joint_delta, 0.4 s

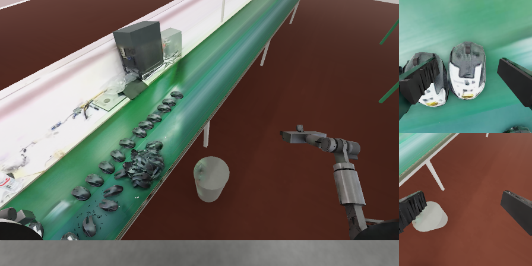R joints 106 -70 -70 -78 12 53 -10, 699 -505 337, 73 0 -69, 1 -100 0, 96. L joints 97 67 -126 -51 -13 44 -18, 285 893 68, 19 17 -97, 68 -73 0, 73. Torso joints 408. Base. Camera 63 2 1153, 61 -1 -79, 0 -100 1

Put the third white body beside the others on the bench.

R500500500500500500500499 L495498501516499490503499 B500500499
